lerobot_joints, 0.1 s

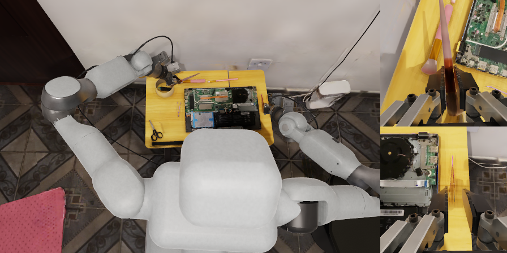R joints -46 23 -18 112 87 -25 37, 469 -280 75, 57 6 -82, 9 -100 0, 20. L joints -22 -48 86 -77 -64 22 29, 565 135 84, 19 -43 -88, -91 -41 1, 10. Camera -36 53 1285, 30 1 -95, 5 -100 0
{"right_j1.pos": -46.4, "right_j2.pos": 22.8, "right_j3.pos": -18.1, "right_j4.pos": 112.3, "right_j5.pos": 87.2, "right_j6.pos": -25.3, "right_j7.pos": 37.3, "right_grip.pos": 20, "left_j1.pos": -21.8, "left_j2.pos": -47.9, "left_j3.pos": 86.0, "left_j4.pos": -76.8, "left_j5.pos": -63.6, "left_j6.pos": 21.9, "left_j7.pos": 28.8, "left_grip.pos": 10}

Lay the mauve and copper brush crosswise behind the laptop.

{"right_j1.pos": -46.4, "right_j2.pos": 22.8, "right_j3.pos": -18.1, "right_j4.pos": 112.3, "right_j5.pos": 87.2, "right_j6.pos": -25.3, "right_j7.pos": 37.3, "right_grip.pos": 20, "left_j1.pos": -21.8, "left_j2.pos": -53.5, "left_j3.pos": 87.1, "left_j4.pos": -67.3, "left_j5.pos": -60.8, "left_j6.pos": 18.0, "left_j7.pos": 36.5, "left_grip.pos": 0}
